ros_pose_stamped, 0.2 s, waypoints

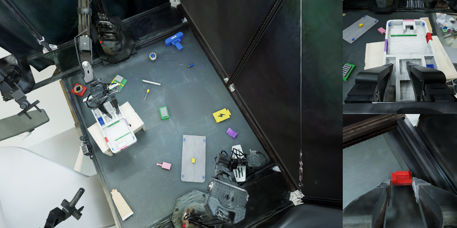R 324 -385 21, 73 -35 -58, -42 -91 2, 23. L -131 54 161, 3 -82 -58, -100 -4 1, 23. Camera -40 -298 1037, 13 27 -95, 90 -44 0
right_pose: {position: {x: 0.3245, y: -0.3853, z: 0.0211}, orientation: {x: 0.869, y: -0.185, z: 0.446, w: 0.109}}
right_gripper: {position: 0.0231}
left_pose: {position: {x: -0.1307, y: 0.0538, z: 0.1614}, orientation: {x: 0.641, y: -0.615, z: 0.329, w: 0.321}}
left_gripper: {position: 0.0225}

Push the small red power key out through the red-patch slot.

right_pose: {position: {x: 0.3385, y: -0.2944, z: 0.0466}, orientation: {x: 0.891, y: -0.092, z: 0.445, w: 0.005}}
right_gripper: {position: 0.0000}
left_pose: {position: {x: -0.1263, y: 0.0542, z: 0.1612}, orientation: {x: 0.646, y: -0.610, z: 0.331, w: 0.318}}
left_gripper: {position: 0.0222}
